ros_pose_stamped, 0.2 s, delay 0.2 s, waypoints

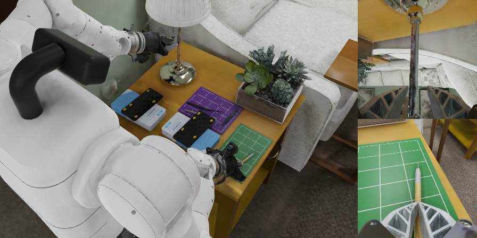R 480 -139 12, 75 -18 -64, -23 -97 0, 7. L 696 304 181, 87 -27 -42, 29 96 0, 24. Camera -199 -396 1089, 51 38 -77, 60 -80 0
right_pose: {position: {x: 0.4802, y: -0.1389, z: 0.0122}, orientation: {x: 0.900, y: -0.104, z: 0.420, w: 0.049}}
right_gripper: {position: 0.0073}
left_pose: {position: {x: 0.6955, y: 0.3039, z: 0.1809}, orientation: {x: 0.125, y: 0.833, z: -0.081, w: 0.533}}
left_gripper: {position: 0.0240}

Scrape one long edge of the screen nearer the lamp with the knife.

right_pose: {position: {x: 0.4701, y: -0.1185, z: 0.0283}, orientation: {x: 0.901, y: -0.101, z: 0.420, w: 0.048}}
right_gripper: {position: 0.0000}
left_pose: {position: {x: 0.6876, y: 0.3053, z: 0.1769}, orientation: {x: 0.121, y: 0.857, z: -0.086, w: 0.494}}
left_gripper: {position: 0.0000}
